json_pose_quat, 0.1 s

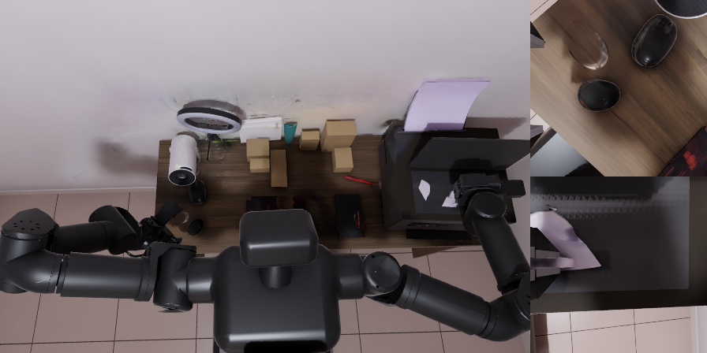R 231 -627 218, -2 -27 -96, -100 6 0, 9. L 179 343 130, 18 -19 -97, -71 -70 0, 72. Camera -40 22 1332, 33 -1 -95, -3 -100 0
{"right": {"position": [0.231, -0.627, 0.218], "rotation": [0.099, 0.678, -0.723, 0.091], "gripper": 0.009}, "left": {"position": [0.179, 0.343, 0.130], "rotation": [0.052, 0.915, -0.381, 0.119], "gripper": 0.072}}

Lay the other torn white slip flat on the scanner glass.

{"right": {"position": [0.230, -0.629, 0.217], "rotation": [0.100, 0.677, -0.723, 0.093], "gripper": 0.000}, "left": {"rotation": [0.051, 0.915, -0.381, 0.119]}}
